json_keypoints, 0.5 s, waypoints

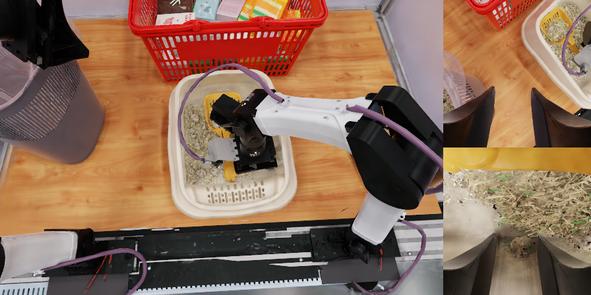R 216 -124 21, -2 -10 -99, 100 8 -3, 42. L 294 219 380, 59 -50 -63, -64 -77 1, 42. Camera -34 5 717, 38 -2 -92, -5 -100 0
{"right": {"points": [219.3, -112.3, 140.1, 185.6, -126.7, 21.7, 247.4, -122.0, 19.7]}, "left": {"points": [222.6, 278.2, 455.8, 274.3, 194.9, 380.1, 313.6, 242.5, 379.6]}}

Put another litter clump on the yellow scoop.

{"right": {"points": [220.0, -111.8, 145.7, 208.4, -124.6, 26.5, 228.4, -123.5, 26.1]}, "left": {"points": [222.6, 278.2, 455.8, 274.3, 194.9, 380.0, 313.5, 242.5, 379.5]}}
